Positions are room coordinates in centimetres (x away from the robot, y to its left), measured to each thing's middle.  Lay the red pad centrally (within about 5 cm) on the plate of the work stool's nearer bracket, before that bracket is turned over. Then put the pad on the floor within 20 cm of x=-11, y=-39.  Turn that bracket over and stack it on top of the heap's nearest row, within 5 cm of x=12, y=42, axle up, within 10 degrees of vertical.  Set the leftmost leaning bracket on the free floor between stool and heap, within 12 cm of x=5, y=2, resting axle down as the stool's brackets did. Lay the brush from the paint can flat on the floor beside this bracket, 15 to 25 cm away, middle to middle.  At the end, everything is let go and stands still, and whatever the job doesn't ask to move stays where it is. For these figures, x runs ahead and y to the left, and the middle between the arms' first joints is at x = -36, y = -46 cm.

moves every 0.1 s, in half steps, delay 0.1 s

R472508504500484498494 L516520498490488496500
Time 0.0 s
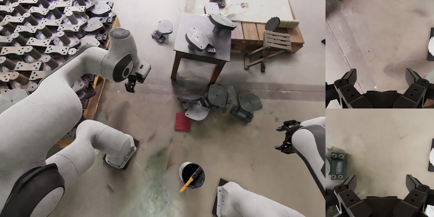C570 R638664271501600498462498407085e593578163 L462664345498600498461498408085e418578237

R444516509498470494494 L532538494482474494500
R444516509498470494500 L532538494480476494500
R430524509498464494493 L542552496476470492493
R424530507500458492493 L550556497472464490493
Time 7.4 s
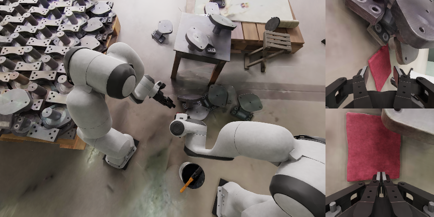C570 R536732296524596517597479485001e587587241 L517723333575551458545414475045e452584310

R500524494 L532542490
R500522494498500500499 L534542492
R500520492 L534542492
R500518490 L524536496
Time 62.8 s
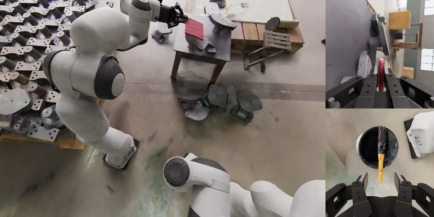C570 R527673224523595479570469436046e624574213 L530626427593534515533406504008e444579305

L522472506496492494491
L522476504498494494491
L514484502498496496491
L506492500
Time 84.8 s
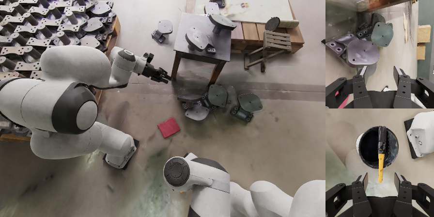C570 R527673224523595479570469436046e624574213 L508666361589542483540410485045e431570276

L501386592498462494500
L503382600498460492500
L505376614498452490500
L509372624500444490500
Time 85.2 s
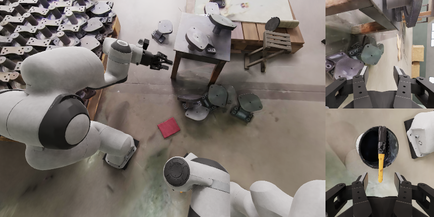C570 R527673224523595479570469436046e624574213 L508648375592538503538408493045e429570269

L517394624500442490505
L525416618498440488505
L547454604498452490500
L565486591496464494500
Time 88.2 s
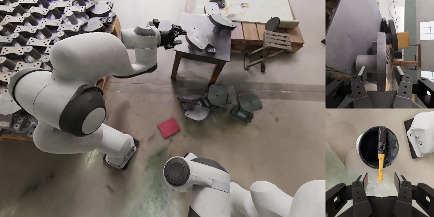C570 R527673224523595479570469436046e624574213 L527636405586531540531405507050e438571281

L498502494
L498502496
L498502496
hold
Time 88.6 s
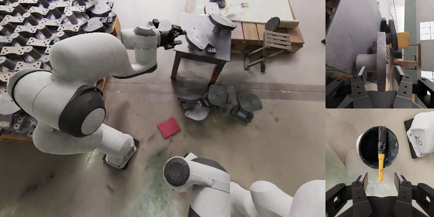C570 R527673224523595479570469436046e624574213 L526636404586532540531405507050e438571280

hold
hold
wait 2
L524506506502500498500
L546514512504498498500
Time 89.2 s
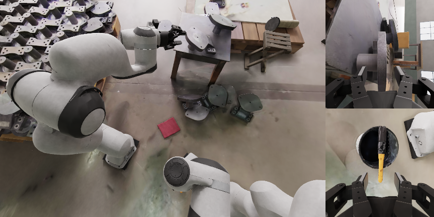C570 R527673224523595479570469436046e624574213 L526636404586532540531405507050e438571280

L562520521
L570528531
L562526539
L552522543
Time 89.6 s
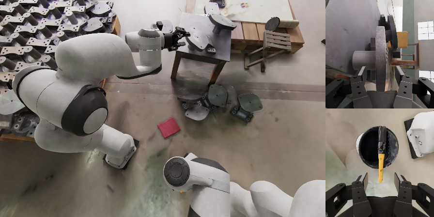C570 R527673224523595479570469436046e624574213 L534638404587530540529405507050e440572283

L536516538
L524510532
L518508526
L514506522
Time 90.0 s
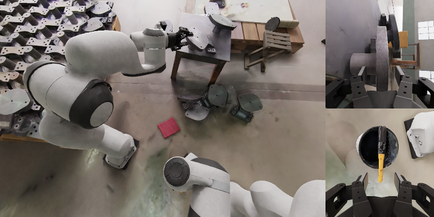C570 R527673224523595479570469436046e624574213 L536639406587530540530405507050e442573286

L514504520
L514506518
L514506516
L510506512
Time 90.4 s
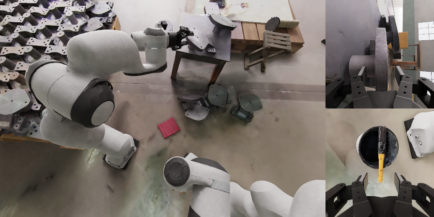C570 R527673224523595479570469436046e624574213 L538640407586530541530405506050e443573288

L504504508
L498500506
L496498502
L496496498
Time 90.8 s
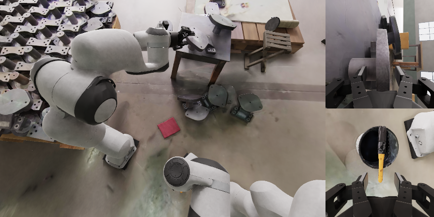C570 R527673224523595479570469436046e624574213 L539640409586530541531405506050e444573289

L498496496
L498498494
L498498494
L498498496
L498498496
L498498496
L498498496
L498498496
L498498496
L498500496
L498500496
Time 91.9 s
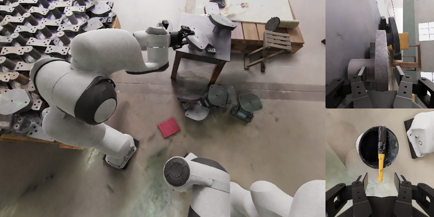C570 R527673224523595479570469436046e624574213 L538640409586530541531405506050e444573289

L498502496
L498502496
L498502496500500500460
L498502496500500500460
L498500498500500500460
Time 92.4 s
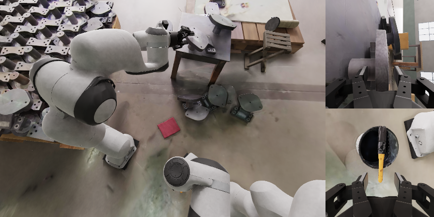C570 R527673224523595479570469436046e624574213 L538640409586530541531405506036e443573289

L500500498500500500463
L500498500500500500473
L500502500500502500481
L502478502502502496481
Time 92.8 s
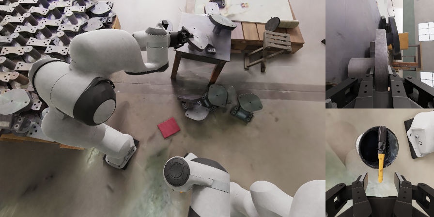C570 R527673224523595479570469436046e624574213 L538640408586530541531405506019e443573288

L504454504504502492481
L506430506506502490490
L508406508510502486490
L514396508508500492490
L520388510506500500490
L530372512502500514490
L540356514502498524490
L538360514504498518490
L542358516504496518490
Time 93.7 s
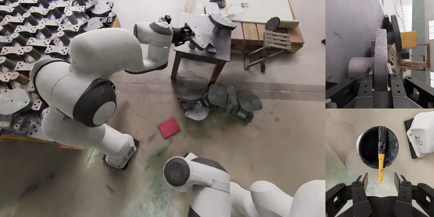C570 R527673224523595479570469436046e624574213 L541636409581543539543410509020e444573288

L546356518504496522490
L540364516506496516490
L546362520506496518490
L550360521506496520490
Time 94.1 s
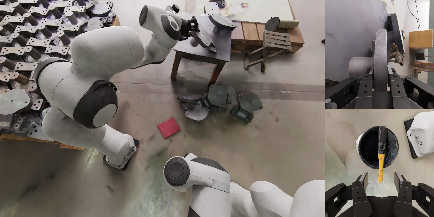C570 R527673224523595479570469436046e624574213 L544631409574556538556418512020e445573288

L544368522508496514490
L548368523508498514490
L554366525508498518490
L552368525508498516490
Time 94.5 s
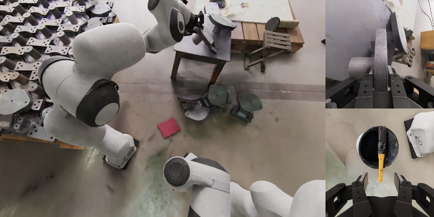C570 R527673224523595479570469436046e624574213 L549627410565567537567427515020e447574290

L550372525508500512490
L538380524510500504490
L530386522512500498490
L524390520512500494490
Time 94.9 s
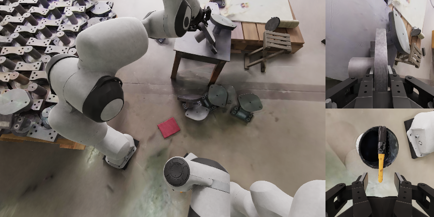C570 R527673224523595479570469436046e624574213 L552624411559573536573433516019e449575293

L520392518514498492490
L520392518514498492490
L520394518514498492490
L520394518514498490490
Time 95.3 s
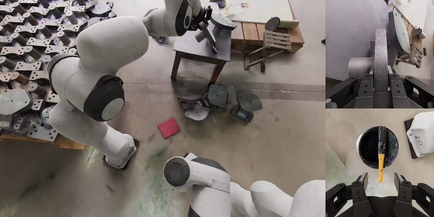C570 R527673224523595479570469436046e624574213 L553624411558574535574434516019e449576293

L516396518514500490490
L516396518514500488490
L514398518514498488490
L514398518514498488490
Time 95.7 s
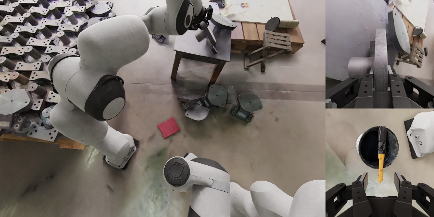C570 R527673224523595479570469436046e624574213 L553623411557574535574435516019e449576294

L514398516514498488490
L512404518514498488490
L510412520512498488490
L506418520510496490490
L506422520510496490490
L504428522510496490490
L502432524508494490490
L502436524508494490490
L502436524508494490490
L502436524508494490490
L502436524508494490490
L502436524508494490490
L502436524508494490490
L502436524508494490490
L502436524508494490490
L502436524508494490490
L498432522508494492490
L494430522508494492490
L486424520508494492490
L476418520510494492490
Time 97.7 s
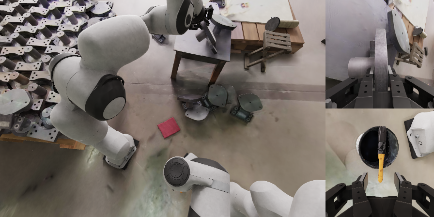C570 R527673224523595479570469436046e624574213 L554623411557574535574435516019e449576294

L468418522510494492490
L460416520510494492490
L450416517510494492490
L440416513510494490490
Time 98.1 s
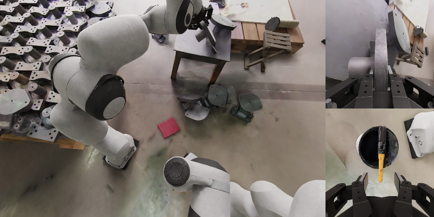C570 R527673224523595479570469436046e624574213 L553623411557575534575436516019e449576294

L432416509510494490490
L428418503510492488490
L426418499510492488490
L426418493510492488490
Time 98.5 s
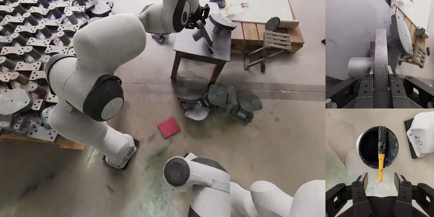C570 R527673224523595479570469436046e624574213 L547623412556575535576436516019e447575292

L428418495510494488490
L428418495510494486490
L428418497510494486490
L428418499510494486490
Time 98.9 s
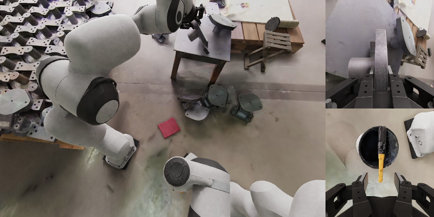C570 R527673224523595479570469436046e624574213 L541623411556575535576437516019e445574289

L438414499510494490490
L448412499508494494490
L472408502506494504490
L492406504504492514490
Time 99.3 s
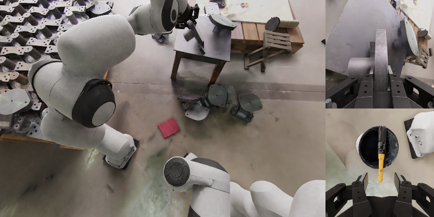C570 R527673224523595479570469436046e624574213 L536622411554577535577438516019e444573288

L510418512502492520490
L524430520500494522490
L532444528500496518490
L528450534502498512490
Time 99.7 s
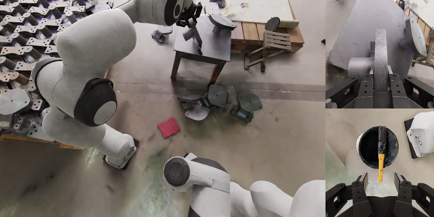C570 R527673224523595479570469436046e624574213 L538620410542585533585450519019e445574290

L524458536502498510490
L522466532502496510490
L522472532502496508490
L522476530502496508490
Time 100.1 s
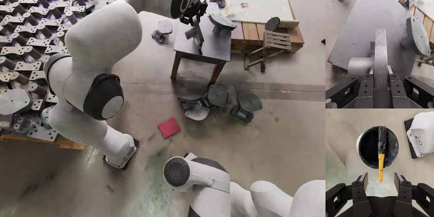C570 R527673224523595479570469436046e624574213 L541619411536588531588457519019e448576294

L520482528500496508490
L516484528502496506490
L516484528502496506490
L516486526502496506490
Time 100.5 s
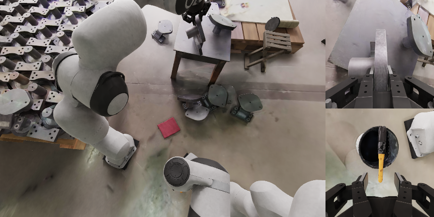C570 R527673224523595479570469436046e624574213 L543618411532590530590462520019e451577297

L512486526
L508486524
L506488524
L504488522
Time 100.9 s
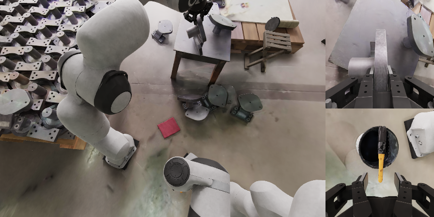C570 R527673224523595479570469436046e624574213 L544618411529591530591464520019e452578298

L500500500500500500490
hold
hold
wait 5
L502492498
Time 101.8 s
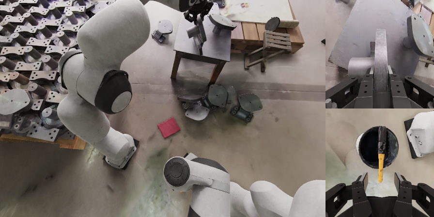C570 R527673224523595479570469436046e624574213 L544618411529591530591464520019e452578299

L500484496
L498478494504500500490
L496474494
L498468496
L498460496506500496490
L498454496506500496490
L500446498508500494490
L500440498510500494490
L500432498510500492490
L502426500512500492490
L502420500512500490490
L502412500512500490490
L502404500514500488490
L502398500514500488490
L504390500514500486490
L504382500516500486490
L504376502516500484490
L504368502516500484490e488490482
L504362502518500482490
L504360502518500482490
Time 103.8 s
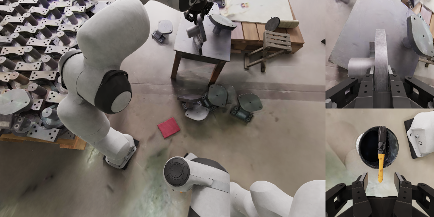C570 R527673224523595479570469436046e624574213 L543618411529591529591465520019e452578299

L500356502518500482490
L498358502518500482490
L494358500518500482490
L486362500518502482490
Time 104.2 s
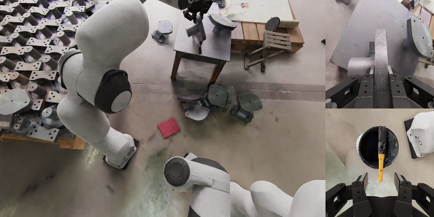C570 R527673224523595479570469436046e624574213 L542616412529591530591464521019e452578299

L478366500518502482490
L468368500516502482490
L462372498516504482490
L458376496516506482490
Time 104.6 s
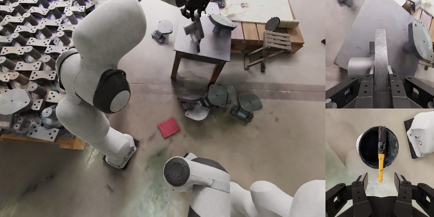C570 R527673224523595479570469436046e624574213 L538614414528591531591464523019e451578298

L462378492518506482490
L462380490518506482490
L466382488518506482490
L464382488518506482490
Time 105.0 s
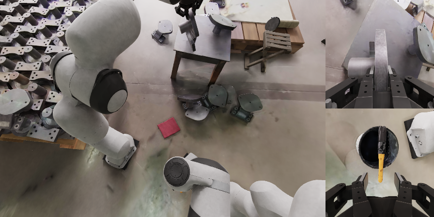C570 R527673224523595479570469436046e624574213 L532614415528591530591465523019e449577297

L466382490518506482490
L464382490518506482490
L462380492518506480490
L462380492518506480490
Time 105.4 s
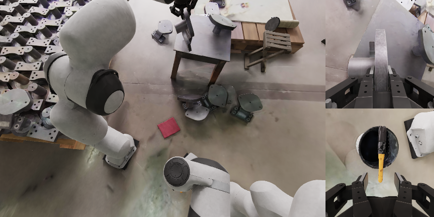C570 R527673224523595479570469436046e624574213 L526614416528591530591465522019e447576295

L464380492518506480490
L462380492520504482490
L466380492520504482490
L468382492520504482490
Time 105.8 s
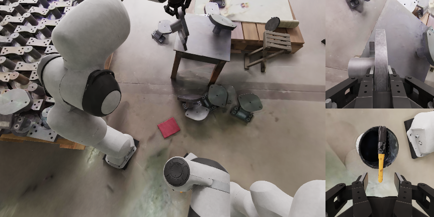C570 R527673224523595479570469436046e624574213 L519614417528591530591465522019e445575294

L470382492518506480490
L470382492518506480490
L474380492518506480490
L476380490520506480490
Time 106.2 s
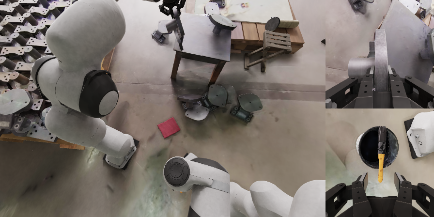C570 R527673224523595479570469436046e624574213 L514614417528591530591465522019e443574292

L478380490520506480490
L480380488520504480490
L482380488520504480490
L484380490520504480490
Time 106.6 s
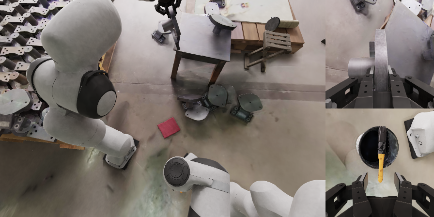C570 R527673224523595479570469436046e624574213 L509614418528591530591465522019e442574291

L484380490520504480490
L482380492520504480490
L482382492520506480490
L480382492520506480490
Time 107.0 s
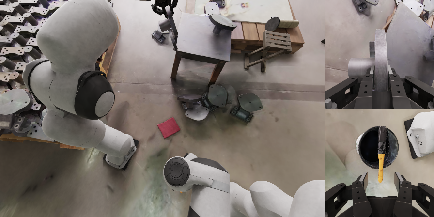C570 R527673224523595479570469436046e624574213 L506614418528591530591465522019e441573290

L480382492520504482490
L488380492518504482490
L488380492518504482490
L490380490518504480490
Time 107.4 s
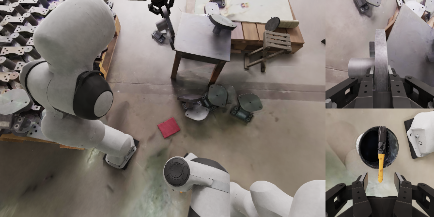C570 R527673224523595479570469436046e624574213 L502614419528591529591465522019e440573289

L488380490520504480490
L484380490520506480490
L482380490520506480490
L480380490520504480490
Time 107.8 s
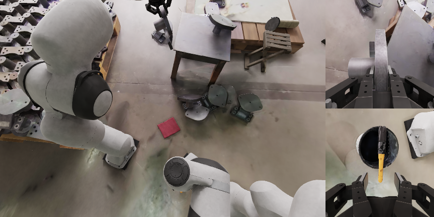C570 R527673224523595479570469436046e624574213 L499614419528591529591465521019e439573289

L480380492520504480490
L480380490518504482490
L482380490518504482490
L484380490518504482490
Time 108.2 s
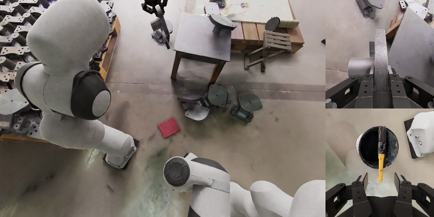C570 R527673224523595479570469436046e624574213 L494614420528592529591465522019e438573288

L492380488520504480490
L492380490520506480490
L492382488520506480490
L488382490520504480490
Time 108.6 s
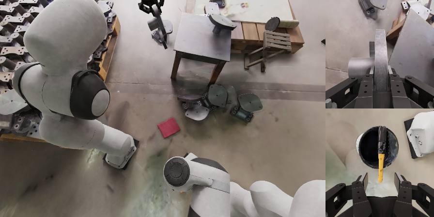C570 R527673224523595479570469436046e624574213 L491614420528592529591465521019e438572288

L486382490520504480490
L482382490520504480490
L482382490520504480490
L482380490518504480490
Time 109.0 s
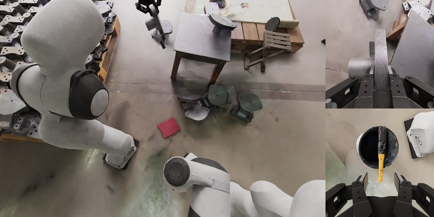C570 R527673224523595479570469436046e624574213 L487614421528591529591465521019e437572288

L484380490518504480490
L486380488518504482490
L486380490520504482490
L494380488520506480490
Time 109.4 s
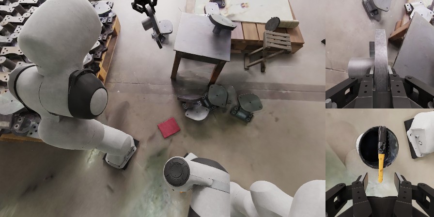C570 R527673224523595479570469436046e624574213 L482614421528592529591466522019e436572287

L494380490520506480490
L494382488520504480490
L490382488520504480490
L488382488520504480490
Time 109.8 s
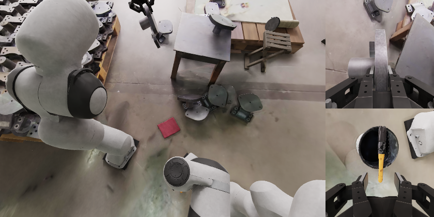C570 R527673224523595479570469436046e624574213 L479614422528592529591465521019e436572287

L486382488520504480490
L486382488520504482490
L486382488520504482490
L488382488520504480490
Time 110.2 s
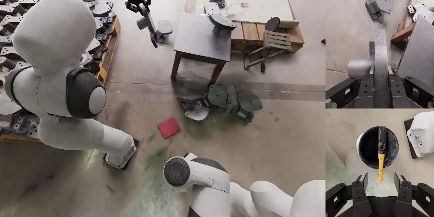C570 R527673224523595479570469436046e624574213 L475614422528592529591465521019e435572287

L488382488520504480490
L488382488520504480490
L496382488520504480490
L496382488520506480490
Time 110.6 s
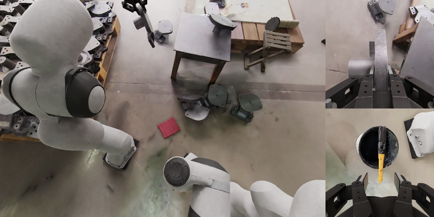C570 R527673224523595479570469436046e624574213 L471614423528592529591465521019e434572287

L496382488520506480490
L494382488518506480490
L492382490518504480490
L490380490520504482490
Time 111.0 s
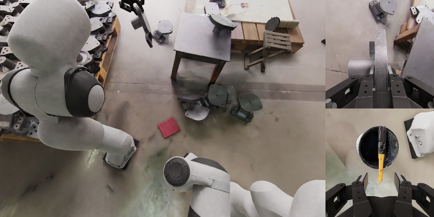C570 R527673224523595479570469436046e624574213 L468614423528592528591465521019e434572287

L490378492520504482490
L490378492520504482490
L490378492520504480490
L492378492520504480490
